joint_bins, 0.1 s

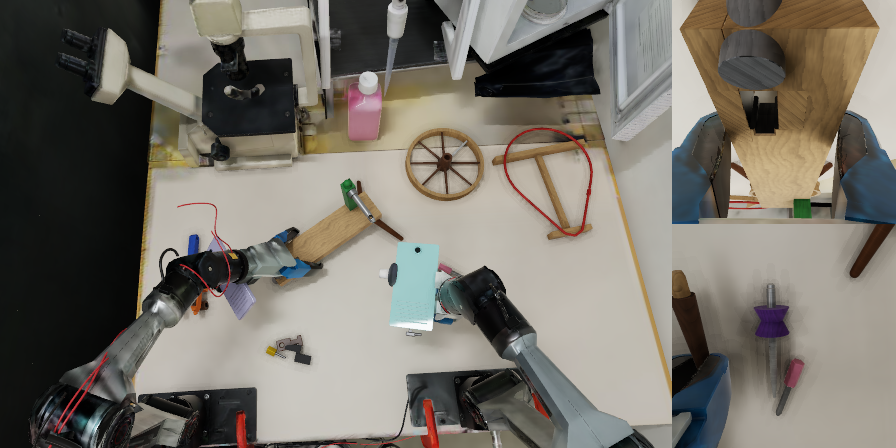R joints 21 66 -38 1 58 80, 182 -223 37, 14 9 -99, 97 -21 12, 12. L joints -20 87 -45 -33 31 21, 311 39 39, 27 -48 -84, 87 50 0, 78. Camera 46 -24 984, 32 -1 -95, -7 -100 -1

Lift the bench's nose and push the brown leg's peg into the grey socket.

139 125 132 139 120 136 0 123 129 115 144 140 108 69
